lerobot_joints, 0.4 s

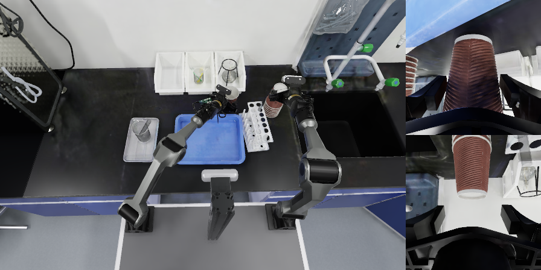R joints -5 95 -72 7 19 -6, 482 -335 235, 80 -5 -60, 7 100 1, 85. L joints -36 151 -130 -3 18 2, 566 -107 76, 67 -49 -55, 58 81 -2, 76. Camera -144 33 1047, 46 -1 -89, -2 -100 0
{"right_j1.pos": -5.2, "right_j2.pos": 95.3, "right_j3.pos": -72.1, "right_j4.pos": 6.7, "right_j5.pos": 19.0, "right_j6.pos": -5.8, "right_grip.pos": 99, "left_j1.pos": -35.5, "left_j2.pos": 150.7, "left_j3.pos": -129.8, "left_j4.pos": -2.7, "left_j5.pos": 17.9, "left_j6.pos": 1.6, "left_grip.pos": 89}

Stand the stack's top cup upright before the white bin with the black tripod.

{"right_j1.pos": -5.6, "right_j2.pos": 96.1, "right_j3.pos": -72.2, "right_j4.pos": 6.9, "right_j5.pos": 19.2, "right_j6.pos": -5.6, "right_grip.pos": 99, "left_j1.pos": -35.9, "left_j2.pos": 149.7, "left_j3.pos": -129.2, "left_j4.pos": -1.5, "left_j5.pos": 15.7, "left_j6.pos": 1.3, "left_grip.pos": 88}
